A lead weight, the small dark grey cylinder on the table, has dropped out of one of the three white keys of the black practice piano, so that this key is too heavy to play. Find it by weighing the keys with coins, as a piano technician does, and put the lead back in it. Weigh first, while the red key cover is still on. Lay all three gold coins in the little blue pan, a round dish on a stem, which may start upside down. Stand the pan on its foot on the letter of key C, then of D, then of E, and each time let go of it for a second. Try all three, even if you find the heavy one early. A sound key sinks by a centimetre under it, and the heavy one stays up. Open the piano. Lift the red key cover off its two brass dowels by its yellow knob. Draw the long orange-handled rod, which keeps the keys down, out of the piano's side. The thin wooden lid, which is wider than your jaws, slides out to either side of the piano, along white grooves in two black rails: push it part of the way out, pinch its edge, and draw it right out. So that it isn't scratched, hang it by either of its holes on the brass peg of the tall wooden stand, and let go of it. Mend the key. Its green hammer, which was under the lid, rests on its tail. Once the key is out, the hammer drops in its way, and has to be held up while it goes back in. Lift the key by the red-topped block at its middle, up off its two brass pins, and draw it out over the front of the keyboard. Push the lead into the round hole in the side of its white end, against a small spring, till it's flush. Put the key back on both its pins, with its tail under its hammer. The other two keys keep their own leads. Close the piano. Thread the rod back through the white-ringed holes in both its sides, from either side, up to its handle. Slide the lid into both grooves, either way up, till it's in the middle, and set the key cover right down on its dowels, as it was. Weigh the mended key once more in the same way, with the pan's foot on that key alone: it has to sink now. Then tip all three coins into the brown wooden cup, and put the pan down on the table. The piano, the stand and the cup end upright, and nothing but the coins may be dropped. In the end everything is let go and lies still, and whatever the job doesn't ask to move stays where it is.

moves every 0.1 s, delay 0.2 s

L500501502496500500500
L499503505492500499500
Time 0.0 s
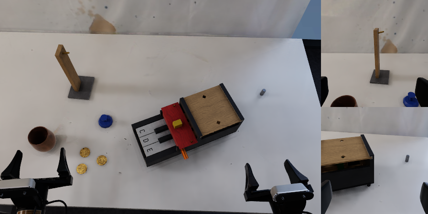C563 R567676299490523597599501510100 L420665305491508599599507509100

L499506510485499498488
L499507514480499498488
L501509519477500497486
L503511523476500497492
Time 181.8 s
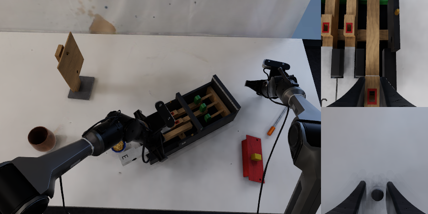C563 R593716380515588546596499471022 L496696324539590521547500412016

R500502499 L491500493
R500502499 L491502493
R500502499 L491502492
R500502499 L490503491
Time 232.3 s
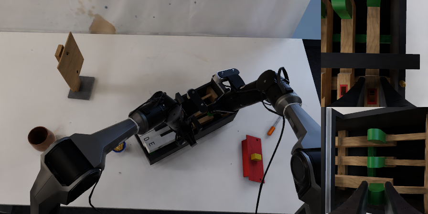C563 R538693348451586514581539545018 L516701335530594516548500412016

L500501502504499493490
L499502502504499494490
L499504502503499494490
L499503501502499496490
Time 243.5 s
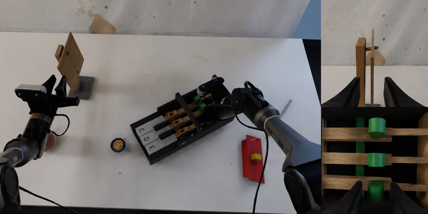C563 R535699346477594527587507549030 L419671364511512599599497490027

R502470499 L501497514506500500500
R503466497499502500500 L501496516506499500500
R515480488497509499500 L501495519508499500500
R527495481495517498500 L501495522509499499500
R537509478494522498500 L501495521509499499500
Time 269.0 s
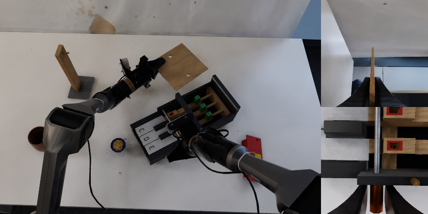C563 R516705321484594530588500548023 L498692396576499565499400499004

R497498503
R497498503
R497498503
R500489498
R503480493
R505474489
R507474486
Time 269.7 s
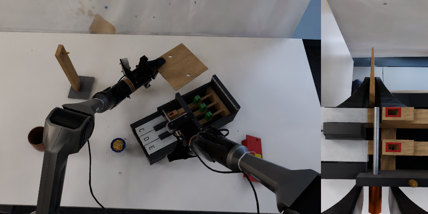C563 R516704321484594530588500548028 L498692396576499565499400499004

R506484488
R505492491
R502497493
R501498494
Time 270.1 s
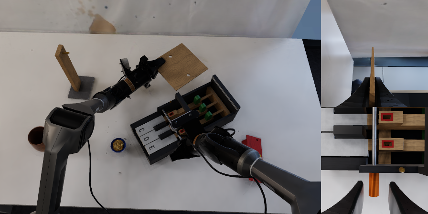C563 R517697320482593532588500547028 L498692396576499565499400499004

R501498494
R501498494
R501498494
R501498494
R501498494
R501499495
R502501497
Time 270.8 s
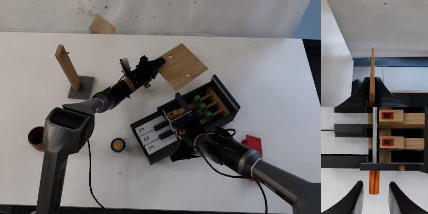C563 R517697319482593532588500548028 L498692396576499565499400499004

R502501498
R502502499
R501502499
R501502499
R501502499
R501502499
R501502499
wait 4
R502500501
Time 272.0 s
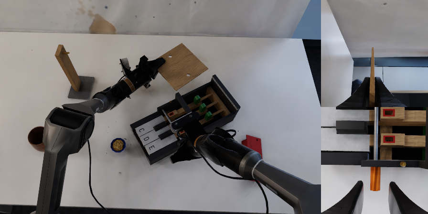C563 R517697318483593531588500548028 L498692396576499565499400499004

R504499501502500501500
R515498504508501504500
R523497509514501507500
R526497515517501508500
R525498519518501508500
R522499519518500508500
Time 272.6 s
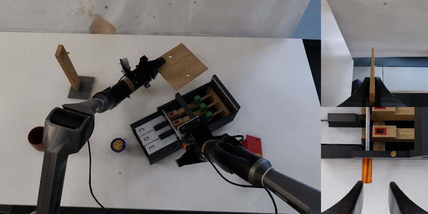C563 R523698317480590538588500548028 L498692396576499565499400499004

R520499519518500508500
R517498518517500508500
R515497518516499509500
R513496517516499509500
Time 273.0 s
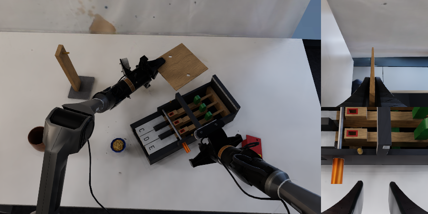C563 R531699321474581553588498547028 L498692396576499565499400499004

R512494516516499508500
R512493516516499507500
R512493516515499508500
R511493515514499508500
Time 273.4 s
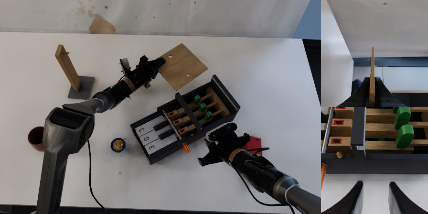C563 R536699325468569564588498547028 L498692396576499565499400499004

R509492514513498508500
R508491512513498508500
R508491510512498508500
R505493507509498506500
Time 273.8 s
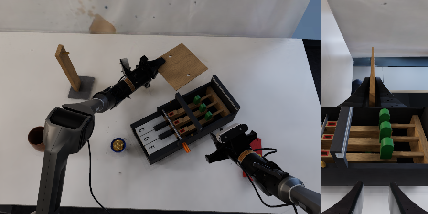C563 R540697329462556574589498546028 L498692396576499565499400499004

R506492507510498506500
R508491507511498507500
R508490505511498507500
R505490504510498506500
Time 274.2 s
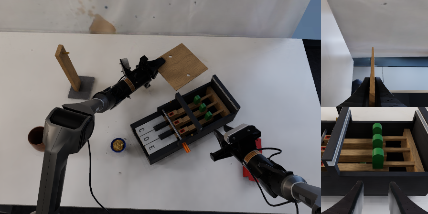C563 R543695332458545579588500547028 L498692396576499565499400499004

R502494502506499503500
R501497501504499501500
hold
hold
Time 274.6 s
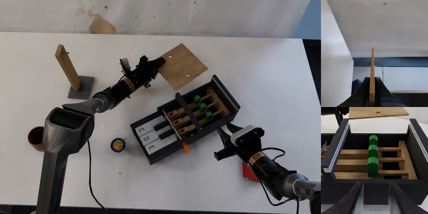C563 R544693333455536582588501548028 L498692396576499565499400499004

hold
hold
hold
hold
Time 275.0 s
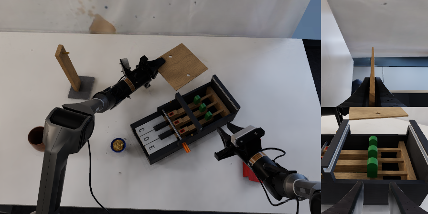C563 R545692333455535582588500548028 L498692396576499565499400499004

hold
hold
hold
L502500498
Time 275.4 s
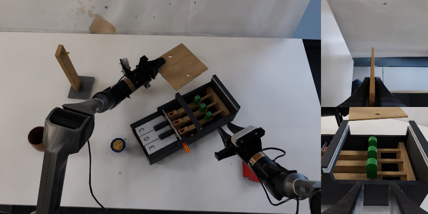C563 R545692333455535582588500548028 L498692396576499565499400499004

L504500496500501500500
L506500495500502500500
L508500494500503500500
L509500493500504500500
L509500492500504500500
L509500492500504500500
L509499492500504499500
L509499493500503499500
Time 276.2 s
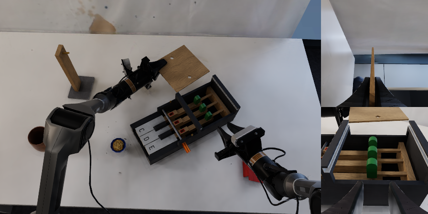C563 R545692333455535582588500548028 L500692395578500563500400499004

L509498493500503499500
L507498494
L505498495
L504498496
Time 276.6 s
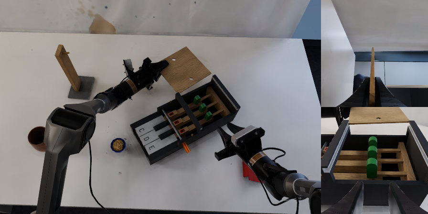C563 R545692333455535582588500548028 L501692394579500561500400500004

L504498496
L504498496
L504498496
L504498496
L504498496
L503499497
hold
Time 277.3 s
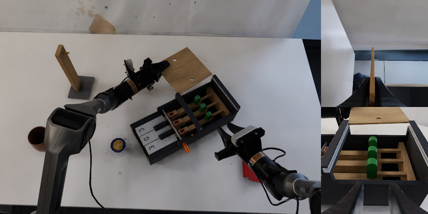C563 R545692333455535582588500548028 L502692393580500560500400500004

hold
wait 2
L498500499
L497500498
L497500498499501500500
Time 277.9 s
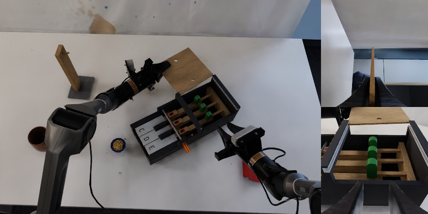C563 R545692333455535582588500548028 L503692392580499560500400499004

L497499498
L499499499
L501499498500501500500
L502498498501502500500
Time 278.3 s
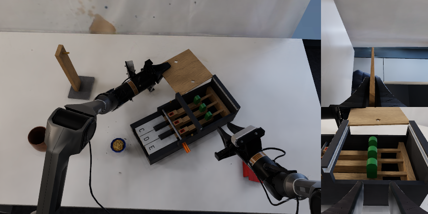C563 R545692333455535582588500548028 L503693391581500559499400501004

L503498497
L505498496500503500500
L506498496500503500500
L507498495501503500500
L508497495501503500500
L507497496501503500500
L504497498
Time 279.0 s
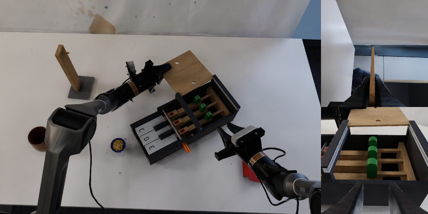C563 R545692333455535582588500548028 L504693390582500557499400501004

L502498500
L501498500
L501497500
L501497500
L501497501
L501498500
L501497500
L501498501
L501498500
L501497500
L501497501
L505497497501502501500
L508496493501503501500
L511496490501504501500
L512495488501504501500
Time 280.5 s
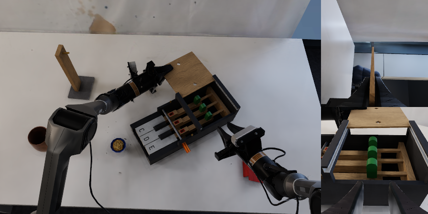C563 R545692333455535582588500548028 L505693389583500556499400501004

L511496487
L510496487
L508496487
L508496488
